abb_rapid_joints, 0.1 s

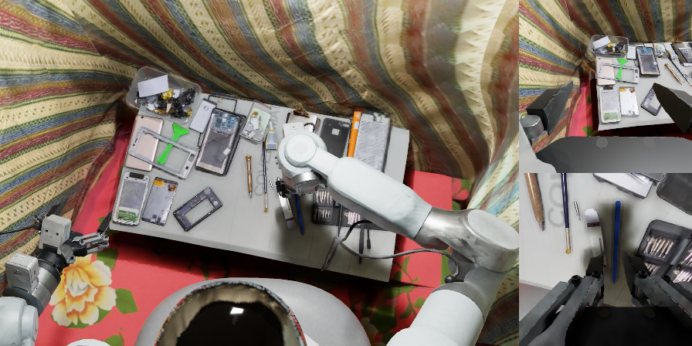R joints -13 59 -44 95 141 -42 84, 373 -87 54, -6 -1 -100, 19 -98 0, 22. L joints 121 -66 -70 -135 -34 26 24, 299 338 247, 78 -20 -59, -25 -97 1, 92. Camera 116 -24 1369, 23 2 -97, 3 -100 -1
T_ROB_R: MoveAbsJ [-13.0,58.5,-44.1,94.7,140.5,-41.6,84.1], vmax, fine, tool0;
T_ROB_R: g_MoveTo 21.5;
T_ROB_L: MoveAbsJ [121.4,-65.7,-70.4,-135.0,-33.8,26.2,23.7], vmax, fine, tool0;
T_ROB_L: g_MoveTo 92.2;

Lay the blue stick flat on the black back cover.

T_ROB_R: MoveAbsJ [-10.5,58.1,-47.2,93.1,143.2,-41.8,82.7], vmax, fine, tool0;
T_ROB_R: g_MoveTo 21.1;
